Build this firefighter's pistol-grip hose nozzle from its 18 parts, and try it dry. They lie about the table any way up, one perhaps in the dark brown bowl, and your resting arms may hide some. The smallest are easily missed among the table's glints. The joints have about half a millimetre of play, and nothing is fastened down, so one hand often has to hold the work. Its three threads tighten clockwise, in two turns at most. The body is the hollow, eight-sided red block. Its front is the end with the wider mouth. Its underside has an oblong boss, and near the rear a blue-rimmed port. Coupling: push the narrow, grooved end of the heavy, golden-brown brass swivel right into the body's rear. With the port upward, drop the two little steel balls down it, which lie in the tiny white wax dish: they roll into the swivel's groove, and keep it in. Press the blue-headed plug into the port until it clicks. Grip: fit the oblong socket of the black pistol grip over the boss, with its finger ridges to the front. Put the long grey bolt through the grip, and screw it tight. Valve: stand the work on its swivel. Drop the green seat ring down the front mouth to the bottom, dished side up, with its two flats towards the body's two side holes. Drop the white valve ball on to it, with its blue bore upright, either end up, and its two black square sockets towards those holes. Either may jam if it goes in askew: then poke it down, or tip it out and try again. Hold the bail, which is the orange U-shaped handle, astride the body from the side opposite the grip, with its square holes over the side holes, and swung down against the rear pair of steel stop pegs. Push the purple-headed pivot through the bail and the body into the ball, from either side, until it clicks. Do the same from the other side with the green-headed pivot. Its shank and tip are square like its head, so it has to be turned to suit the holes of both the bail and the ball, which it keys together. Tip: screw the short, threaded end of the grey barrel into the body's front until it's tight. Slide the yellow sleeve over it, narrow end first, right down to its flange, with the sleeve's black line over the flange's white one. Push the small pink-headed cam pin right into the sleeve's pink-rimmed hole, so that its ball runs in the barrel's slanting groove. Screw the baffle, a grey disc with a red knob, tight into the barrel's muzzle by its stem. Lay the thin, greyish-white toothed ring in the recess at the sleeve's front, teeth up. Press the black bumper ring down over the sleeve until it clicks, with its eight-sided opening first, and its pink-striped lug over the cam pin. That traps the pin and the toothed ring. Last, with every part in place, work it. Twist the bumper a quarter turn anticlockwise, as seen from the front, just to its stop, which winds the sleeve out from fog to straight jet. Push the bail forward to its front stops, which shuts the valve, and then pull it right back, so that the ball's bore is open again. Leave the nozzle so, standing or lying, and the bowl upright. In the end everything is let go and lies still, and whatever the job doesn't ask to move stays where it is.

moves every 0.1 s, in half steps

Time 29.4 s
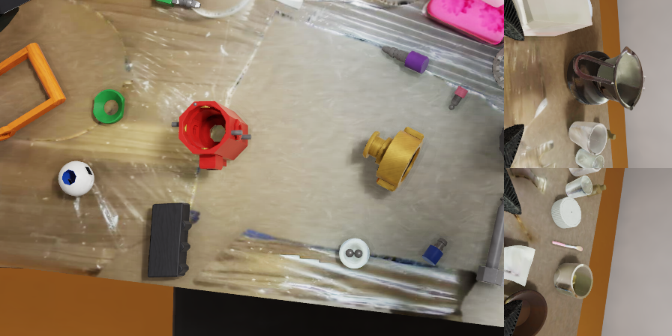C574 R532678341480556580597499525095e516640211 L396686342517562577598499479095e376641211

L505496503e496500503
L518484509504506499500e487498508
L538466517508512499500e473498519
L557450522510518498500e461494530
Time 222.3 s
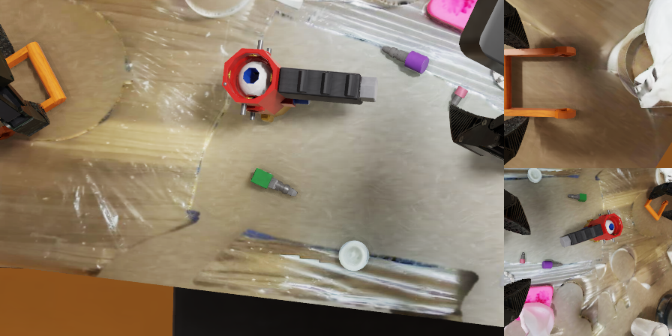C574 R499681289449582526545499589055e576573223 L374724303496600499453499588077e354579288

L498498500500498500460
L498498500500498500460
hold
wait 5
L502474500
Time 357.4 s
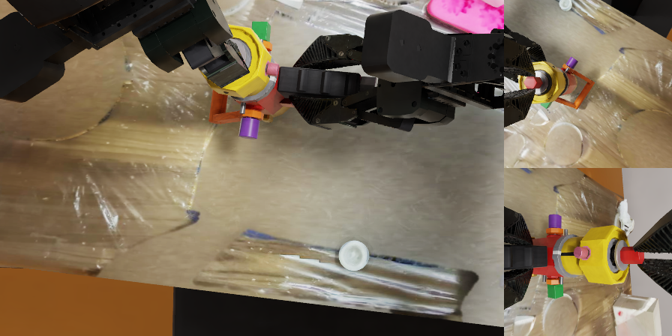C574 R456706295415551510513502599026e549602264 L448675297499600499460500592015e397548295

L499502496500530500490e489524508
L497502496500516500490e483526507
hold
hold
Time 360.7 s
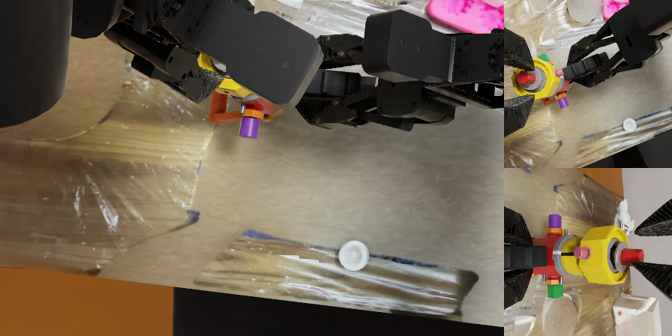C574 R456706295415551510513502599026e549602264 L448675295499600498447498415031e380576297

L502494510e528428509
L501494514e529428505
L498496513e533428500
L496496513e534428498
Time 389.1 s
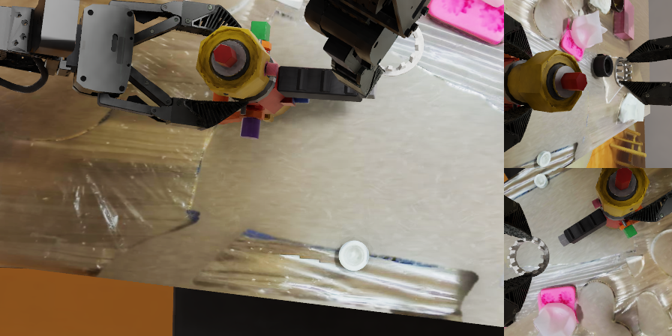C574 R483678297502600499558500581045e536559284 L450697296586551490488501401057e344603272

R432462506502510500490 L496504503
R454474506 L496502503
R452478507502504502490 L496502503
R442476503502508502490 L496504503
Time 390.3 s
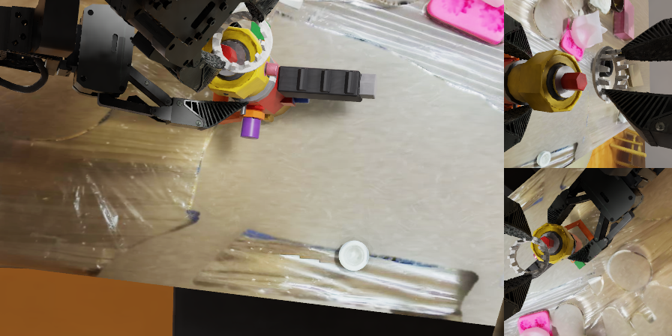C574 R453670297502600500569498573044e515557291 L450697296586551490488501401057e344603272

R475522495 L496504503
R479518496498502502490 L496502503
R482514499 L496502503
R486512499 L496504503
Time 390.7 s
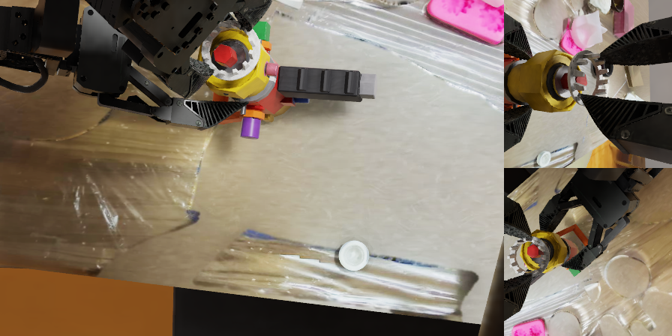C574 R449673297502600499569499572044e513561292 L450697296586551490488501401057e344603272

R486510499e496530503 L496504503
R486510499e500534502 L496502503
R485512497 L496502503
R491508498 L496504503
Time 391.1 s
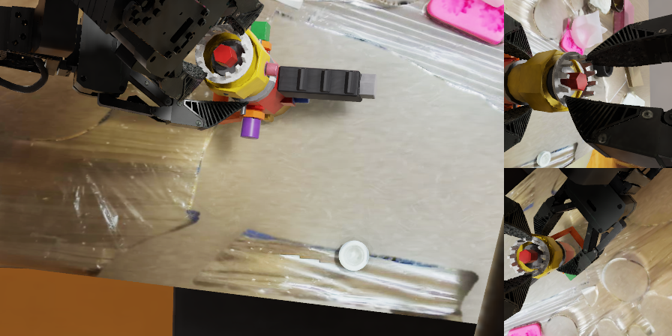C574 R447675296501600499569499572044e512565293 L450697296586551490488501401057e344603272

R494502499 L496504503
R496498501 L496502503
R496498503 L496502503
Re502510500 L496504503
Re502510500 L496504503
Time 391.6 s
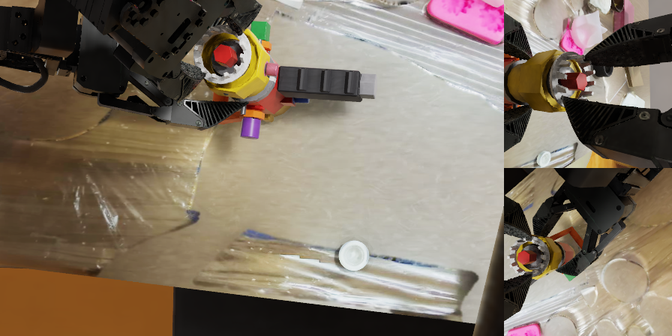C574 R447676296502600499569499572044e512566293 L450697296586551490488501401057e344603272

L496502503
L496502503
L496504503
L496504503
L496502503
L496502503
L496504503
L496504503
L496502503
L496502503
L496504503
L496504503
L496502503
L496502503
L496504503
L496504503
L496502503
L496502503
L496504503
L496504503
L496502503
R504500497498500502490 L496502503
R508502497 L496504503
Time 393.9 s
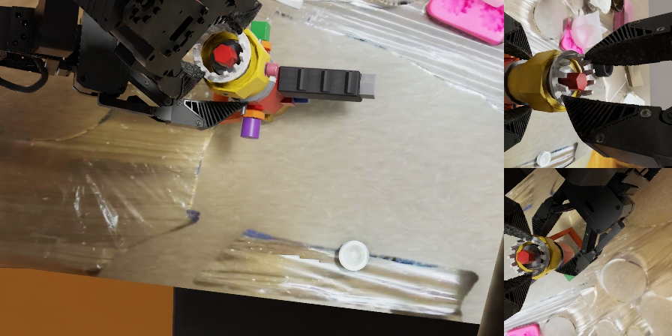C574 R447676297501600499569500572044e513567292 L450697296586551490488501401057e344603272

R505502495 L496504503
R501500496 L496502503
R499500496 L496502503
Re506508499 L496504503
Re506508499 L496504503
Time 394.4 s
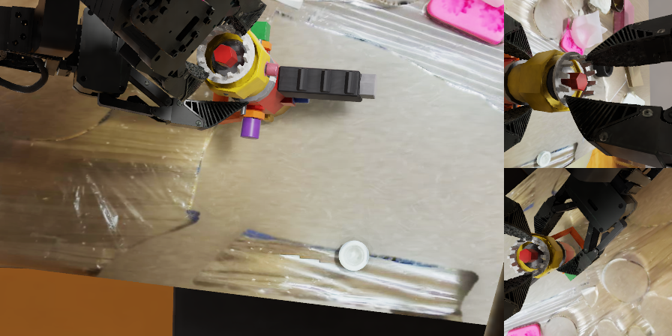C574 R448676296500600499569501572044e514568292 L450697296586551490488501401057e344603272

L496502503
L496502503
L496504503
L496504503
L496502503
L496502503
L496504503
L496504503
L496502503
L496502503
L496504503
L496504503
L496502503
L496502503
L496504503
L496504503
L496502503
L496502503
L496504503
L496504503
R500502500 L496502503
R500504500498500498490 L496502503
R500506500 L496504503
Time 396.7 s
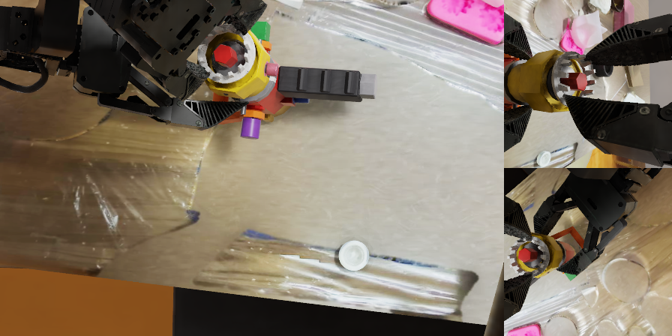C574 R448676297501600498569501572044e514569292 L450697296586551490488501401057e344603272

R497510496 L496504503
R501512494e506524497 L496502503
R501512496e506526497 L496502503
R497512496 L496504503
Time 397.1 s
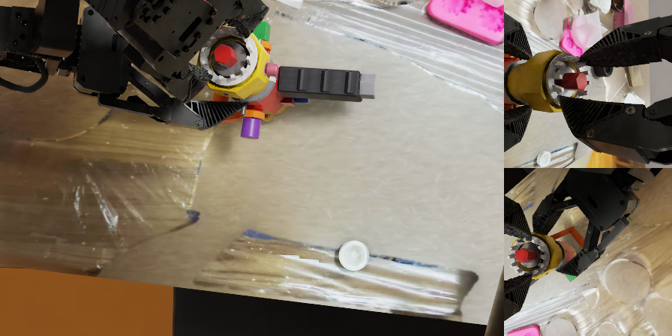C574 R448678296501600498569501572044e514572292 L450697296586551490488501401057e344603272

R498512498 L496504503
R500506498 L496502503
L496502503
L496504503
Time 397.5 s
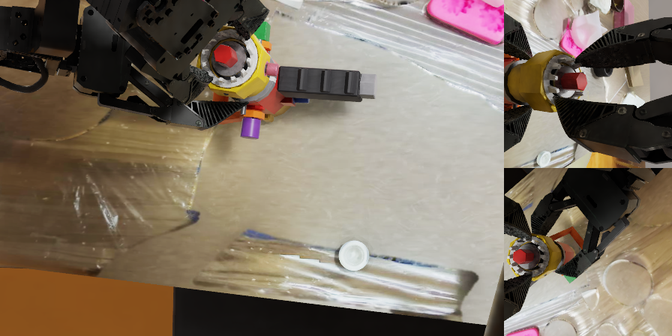C574 R448679296501600498569501572044e514573292 L450697296586551490488501401057e344603272

L496504503
L496502503
L496502503
L496504503
L496504503
L496502503
L496502503
L496504503
L496504503
L496502503
L496502503
L496504503
L496504503
L496502503
L496502503
L496504503
L496504503
L496502503
L496502503
L496504503
L496504503
L496502503
R500500500500500500516 L496502503
R500500500500500500516 L496504503
R500500500500500500514 L496504503
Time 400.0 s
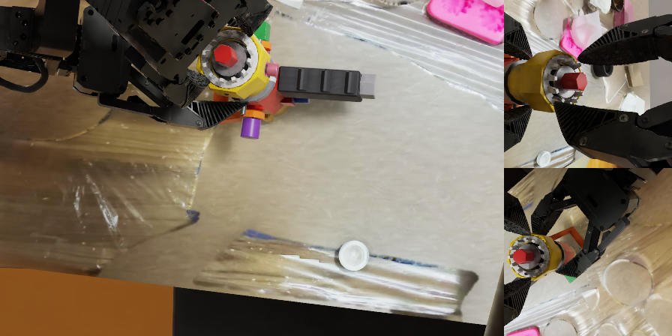C574 R448679296501600498569501572055e514573292 L450697296586551490488501401057e344603272

R498500500500500500507 L496502503
L496502503
L496504503
L496504503
L496502503
L496502503
L496504503
L496504503
L496502503
L496502503
L496504503
L496504503
L496502503
L496502503
L496504503
L496504503
L496502503
L496502503
L496504503
L496504503
L496502503
L496502503
L496504503
L496504503
L496502503
L496502503
L496504503
L496504503
L496502503
L496502503
R500474500 L496504503
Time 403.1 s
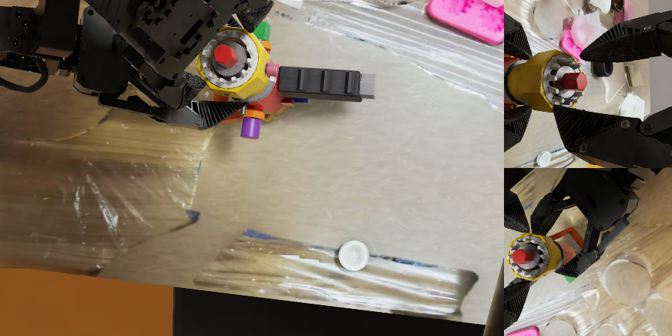C574 R448678296501600497569501572059e515572292 L450697296586551490488501401057e344603272

R500446500 L496504503
R524444510502494502506 L496502503
R551456513503488504506 L496502503
R571484511503482506511 L496504503
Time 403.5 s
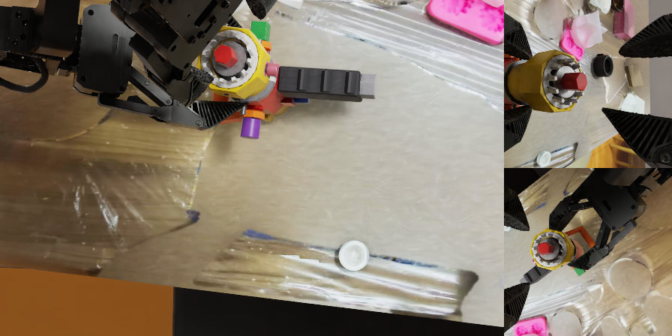C574 R454670296500600498564502577065e520567291 L450697296586551490488501401057e344603272

R573504511503480506509 L496504503
R574516505501480504506 L496502503
R545512500498488502500 L496502503
R543514500499484504505 L496504503
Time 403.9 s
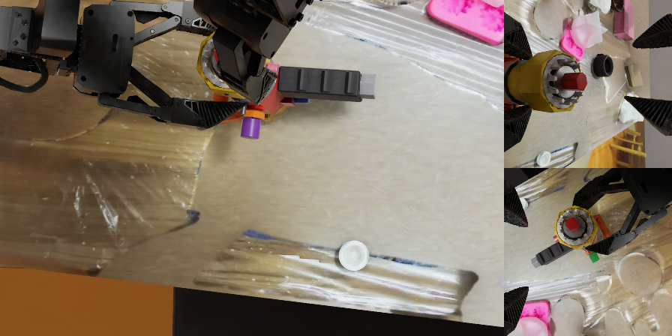C574 R466672298497600498553503585072e531568287 L450697296586551490488501401057e344603272

R556520504501474508500 L496504503
R559520501501478506500 L496502503
R558520497499478506505 L496502503
R563524499499470506500 L496504503
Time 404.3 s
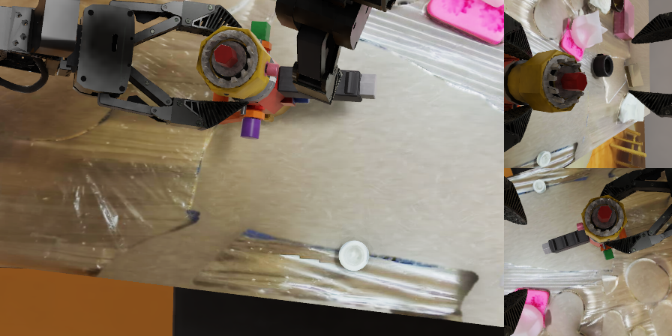C574 R477676299493600498536504593077e541571282 L450697296586551490488501401057e344603272

R550518497499478504500 L496504503
R550520495499478504500 L496502503
R559526499499470508500 L496502503
R550518497501480504500 L496504503
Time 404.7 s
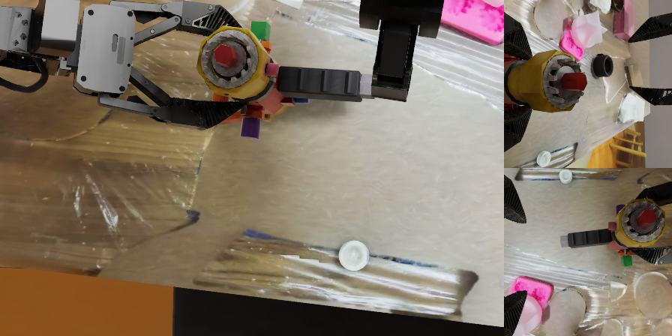C574 R487681299489599496518505598079e550570275 L450697296586551490488501401057e344603272

R554518494501478504506 L496504503
R557524502501468508506 L496502503
R554520496498480502505 L496502503
R552520496498480502506 L496504503
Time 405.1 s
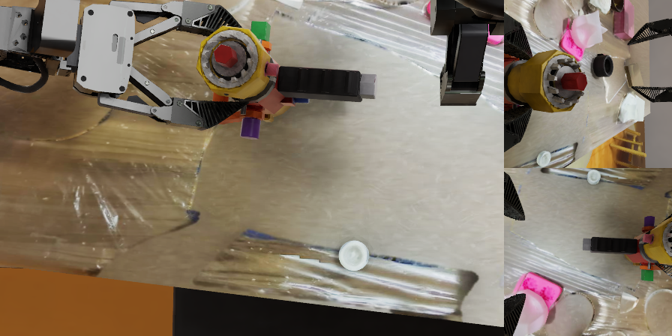C574 R495685299487599495503506600084e557568269 L450697296586551490488501401057e344603272

R556526506501470506500 L496504503
R557524500500480502500 L496502503
R555524500500482502500 L496502503
R558528504501472506500 L496504503
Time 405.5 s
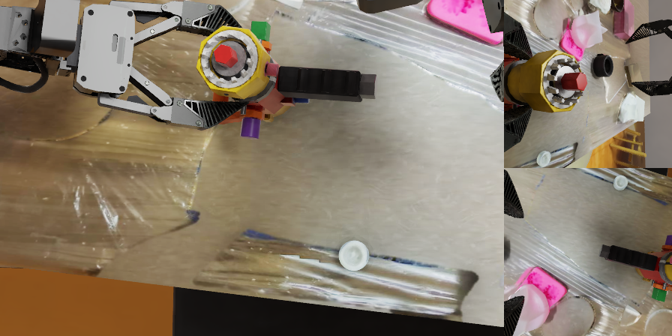C574 R505690300483598493480504598088e561567264 L450697296586551490488501401057e344603272

R559526499498480502500 L496504503
R559528499498482502500 L496502503
R560532503501474506500 L496502503
R569536499500478502500 L496504503
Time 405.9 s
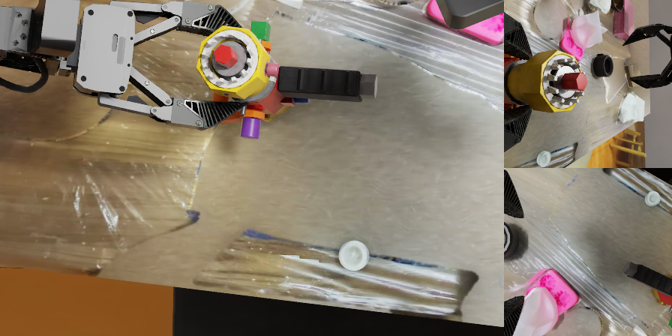C574 R515695301481598490464502593088e563569261 L450697296586551490488501401057e344603272

R568538495498482502500 L496504503
R565542498499480504500 L496502503
R569546497498482502500 L496502503
R548532495498488500500 L496504503
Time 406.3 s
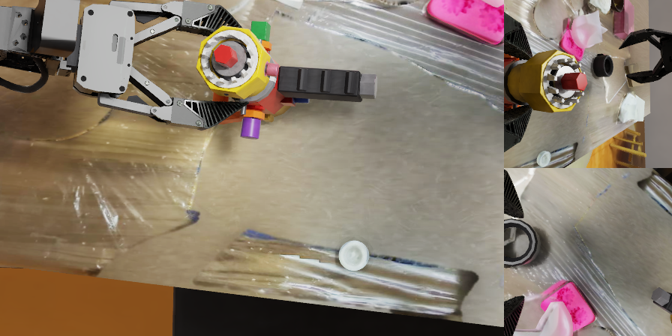C574 R527702302479597487452501588088e563572261 L450697296586551490488501401057e344603272

R538530495500490500500 L496504503
R529530495500490500500 L496502503
R531530492498494498500 L496502503
R525524493498494500500 L496502503
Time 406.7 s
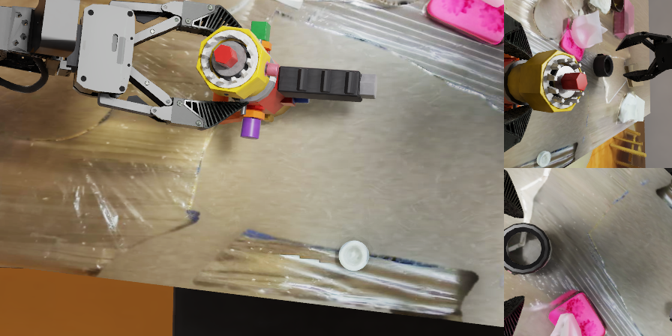C574 R532707302479597486447500585088e561575263 L450697296586551490488501401057e344603272

R521520494 L496504503
R517516495500496498500 L496504503
R513514495 L496502503
R513512495500496500500 L496502503
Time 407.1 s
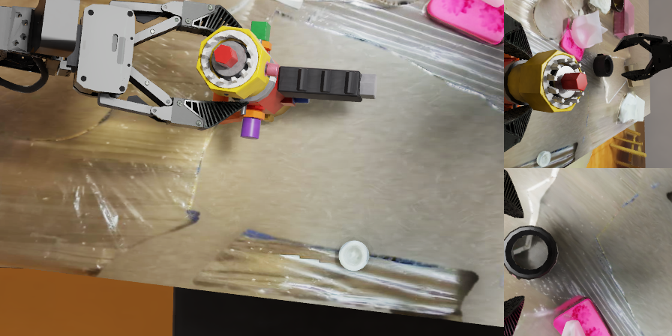C574 R535710302479597486446500584088e560577264 L450697296585551490488501401057e344603272

R515512493 L496502503
R515512493498496500500 L496502503
R509510494 L496502503
R506506497 L496502503
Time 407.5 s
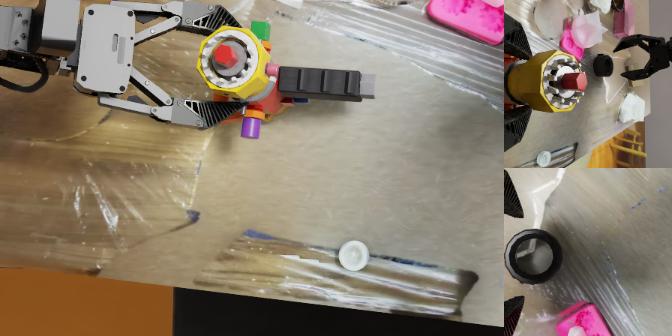C574 R537712301479597486444500583088e559579265 L450697296585551490488501401057e344602272

R501502496 L496502503
L496502503
L496502503
L496502503
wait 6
R496516499502502500500
R492530499502504502500
R491528496
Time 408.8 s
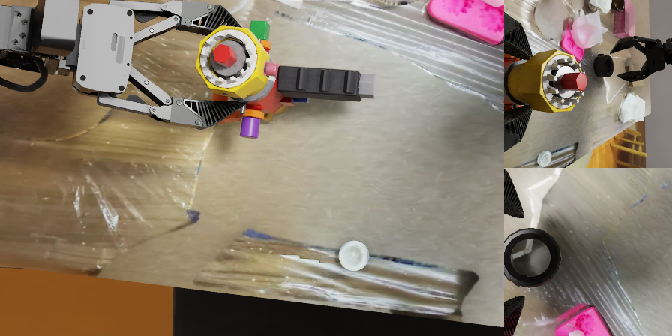C574 R537715301479597487445500584088e558581265 L449697296585551490488501401057e344602272

R493524497
R492520499502502500500
R492520499
R492512499
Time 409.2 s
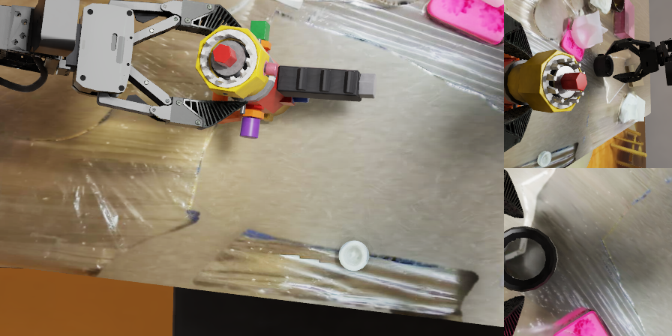C574 R536719300479597487446499584088e557583266 L449697296585551490488501401057e344602272

R494510501
R494512503
R492514501
R492514501
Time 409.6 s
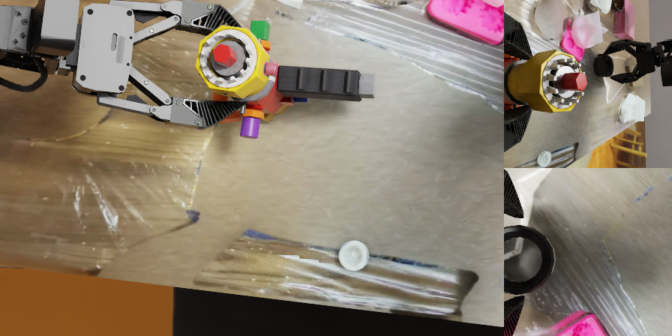C574 R535721300479597487446499584088e556585266 L449697296585551490488501401057e344602272

R494510503
R494504503500502502460
R494500503500502502460
R497500505500500500460
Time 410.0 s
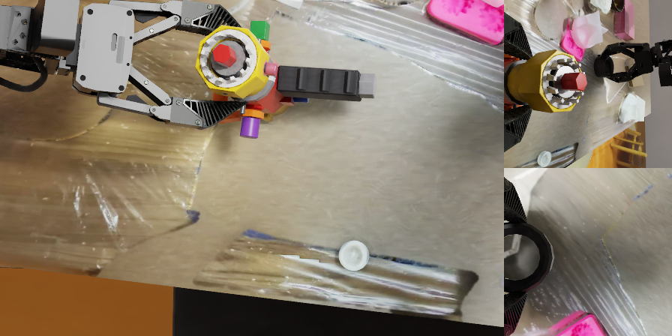C574 R535722300479597487446499584075e555586267 L449697296585551490488501401057e344602272

R499500504500500500460
R499500504500500500460
R498500502500500500460
R496500503
R496500503
R496500503
R496500503
R496500503
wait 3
R494472503
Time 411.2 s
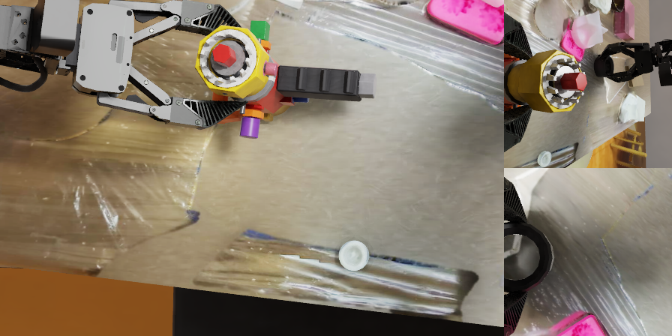C574 R535722299479597487446500584075e556585266 L449697296585551490488501401057e344602272

R492444501500502500490
R469418508502510502490
R447406508502518502490
R422404506503524504490
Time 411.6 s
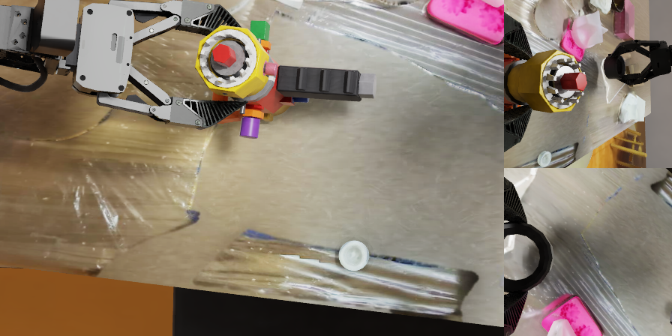C574 R528708299478597488454500589075e562574262 L449697296585551490488501401057e344602272

R416408507502528502490
R413416502502532502490
R413420504503534504490
R418430505503536504490
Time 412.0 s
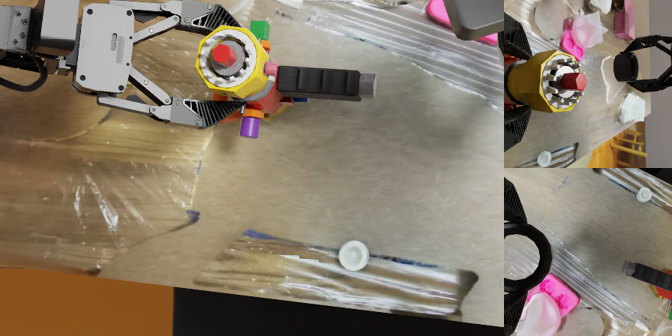C574 R512693298476597494477500597075e565567258 L449697296585551490488501401057e344602272

R422438506503536504490
R425446502502534502490
R431450503502534502490
R431452503500534502490
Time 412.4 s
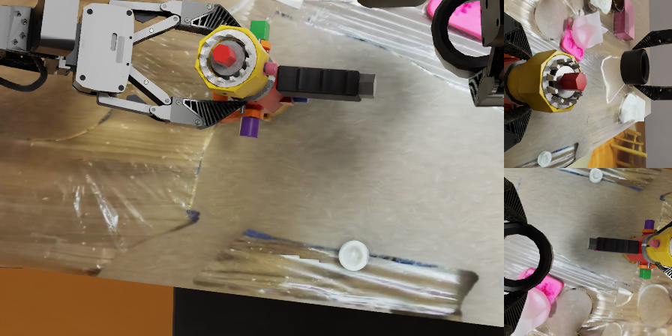C574 R499683298475597502505500600075e564564259 L449697296585551490488501401057e344602272

R435458502500536502490
R435462500500534502490
R437464500500534502490
R437466501500534502490
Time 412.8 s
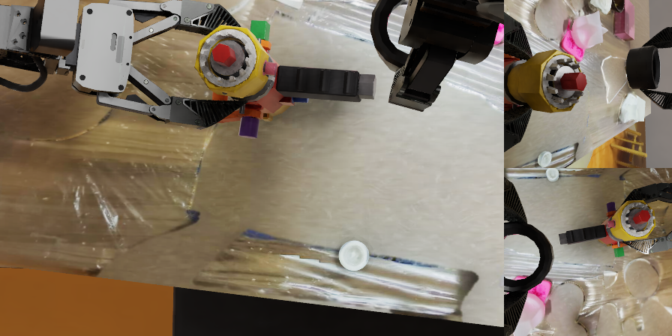C574 R487675298476597508532500595075e560564265 L449697296585551490488501401057e344602272

R437468501500534502490
R442470503500536500490
R441472501500536500490
R439474501500536502490e471514530
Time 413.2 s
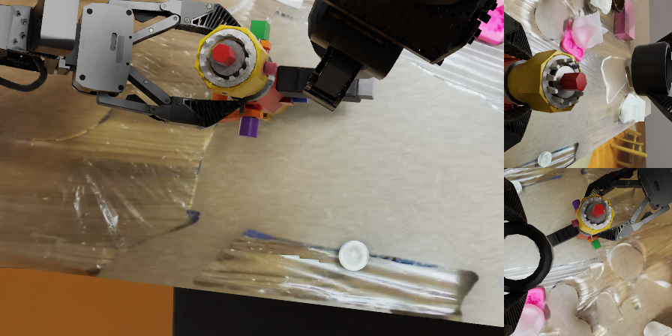C574 R476669298479597515556500583075e555565271 L449697296585551490488501401057e344602272

R439476499500536502490
R439480499500536500490
R436482498498536500490
R432486496498534502490
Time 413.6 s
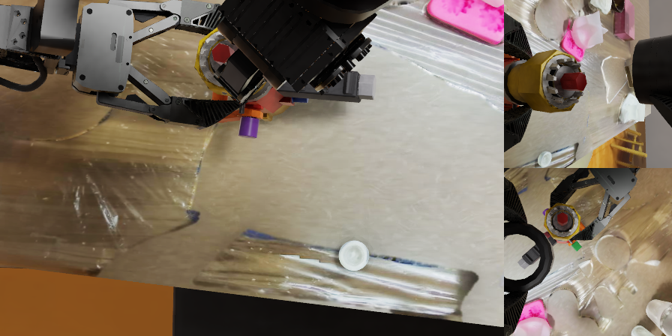C574 R464665298484597520577500564075e548568277 L449697296585551490488501401057e344602272

R430490497500534502490
R427506491498534500490
R429520489498530500490
R445522490498520500490
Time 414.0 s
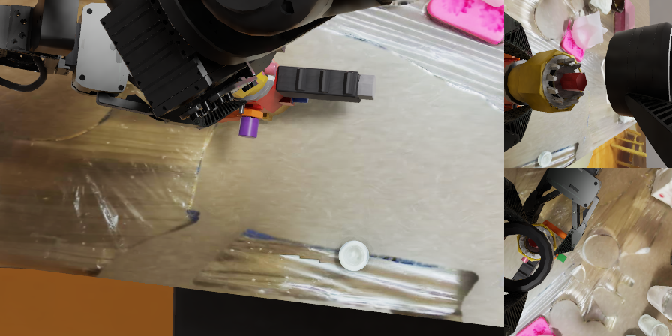C574 R451666298489597524590500545075e539574283 L449697296585551490488501401057e344602272

R468528490498510502490
R485534497498506502490
R493536497
R493530497500504498490
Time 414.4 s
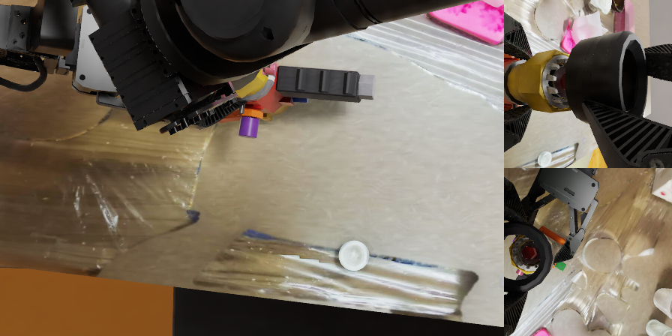C574 R448672298489597523591501541075e535579284 L449697296585551490488501401057e344602272

R494522499
R495520497
R496518501500502500490
R496516499
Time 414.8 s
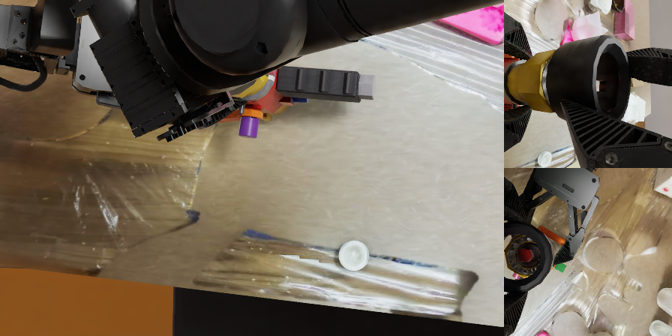C574 R447676297490597524592500539075e533582284 L449697296585551490488501401057e344602272

R496516499500502502490
R498516500500502502490
R500510500
hold
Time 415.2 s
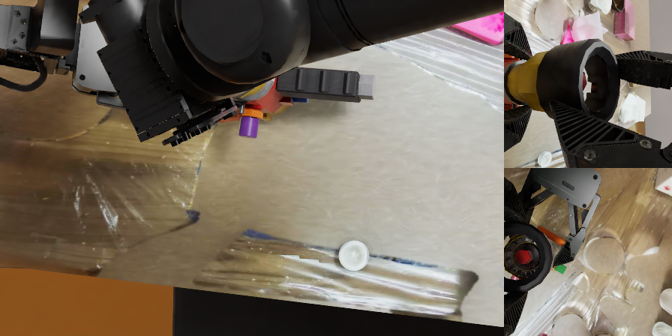C574 R447678297489596524592501539075e533583284 L449697296585551490488501401057e344602272

hold
hold
R496502503497494496490
R497502505495488493490
R495498507497492494490
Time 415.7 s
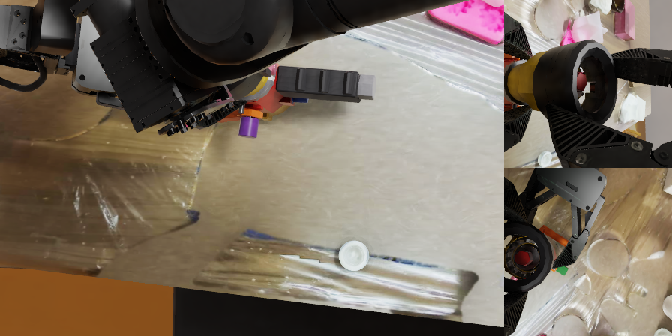C574 R447679297491597521590499543075e531582285 L449697296585551490488501401057e344602272

R498496509
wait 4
R500500500
R502502498
R502506498
R502510498
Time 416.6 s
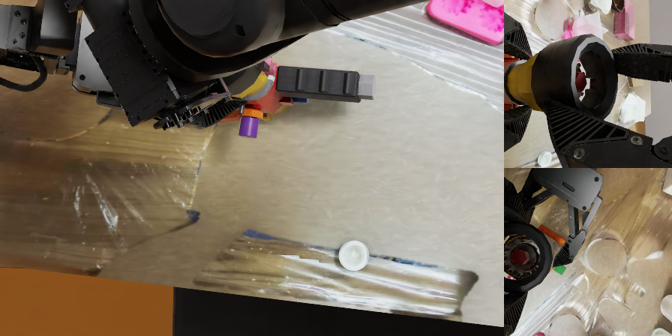C574 R446679298491597521590499543075e530582286 L449697296585551490488501401057e344602272

R502514498
R502514498
R502514498
R502514498
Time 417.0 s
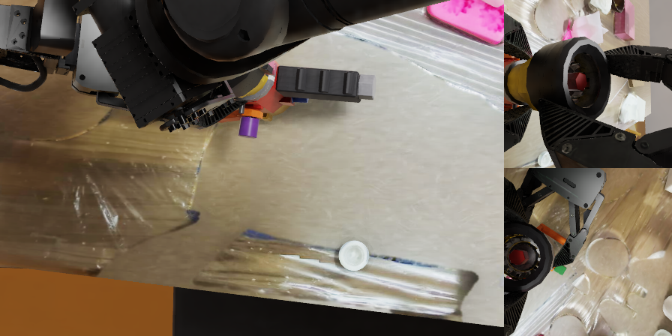C574 R446681298491597521590499543075e530583286 L449697296585551490488501401057e344602272

R500518498
R500520500
R500520500
R500522500
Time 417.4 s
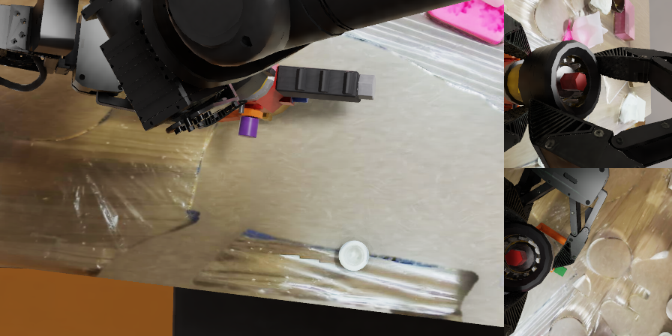C574 R446684298491597521590499543075e529584286 L449697296585551490488501401057e344602272

R500522500
R500520500
R500500500
R500500500
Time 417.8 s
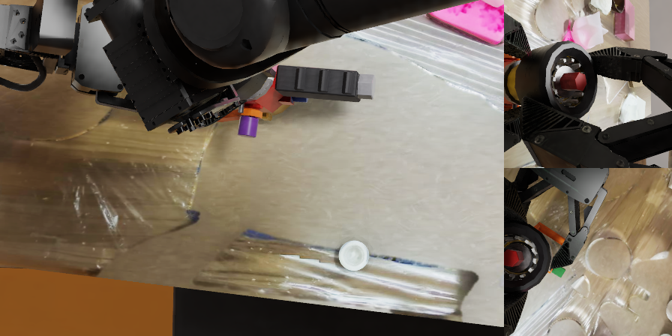C574 R446685298491597521590499543075e529585286 L449697297585551490488501401057e343602272

hold
hold
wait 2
R500500500505512505490
R502500502510526508490
